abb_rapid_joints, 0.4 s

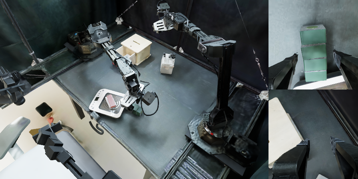R joints -29 27 -21 0 40 0, 300 91 192, 33 60 -73, 88 -47 1, 31. L joints -15 53 -50 3 79 -28, -149 -107 40, 2 -14 -99, -98 -19 1, 53. Camera -522 -440 794, 47 42 -77, 68 -74 1
T_ROB_R: MoveAbsJ [-29.1,26.9,-21.0,0.0,40.3,0.0], vmax, fine, tool0;
T_ROB_R: g_MoveTo 31.1;
T_ROB_L: MoveAbsJ [-15.2,53.5,-49.8,3.3,78.7,-27.9], vmax, fine, tool0;
T_ROB_L: g_MoveTo 52.8;

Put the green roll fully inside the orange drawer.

T_ROB_L: g_MoveTo 27.3;
